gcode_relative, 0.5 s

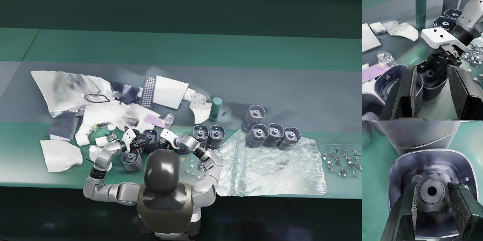R 312 33 81, 25 59 -77, 91 -42 -2, 30. L 269 115 224, 53 -77 -34, -82 -57 3, 30. Camera -197 -50 1141, 53 0 -85, 3 -100 2

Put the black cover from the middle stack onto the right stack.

T1 G91 G1 X0.0 Y0.7 Z0.0 A0.2 B-0.2 C-0.1 S11.8
T2 G91 G1 X0.0 Y0.0 Z0.0 A0.0 B0.0 C0.0 S29.4
